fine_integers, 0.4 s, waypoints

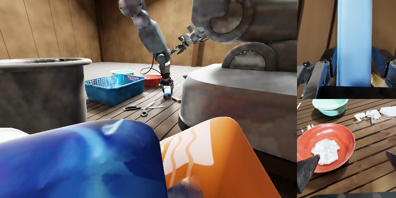R 382 -437 292, 80 -15 -58, -19 -98 -1, 101. L 287 -191 23, 3 -38 -92, -94 -32 10, 50. Camera -153 670 330, 55 -76 -35, -81 -59 0
38226,-43747,29233,27143,-2615,13948,10140,28719,-19111,2343,23054,-16172,3617,4971

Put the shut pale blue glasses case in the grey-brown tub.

38246,-43756,29260,27142,-2601,13953,10140,29303,-18741,5532,23231,-15976,3655,718
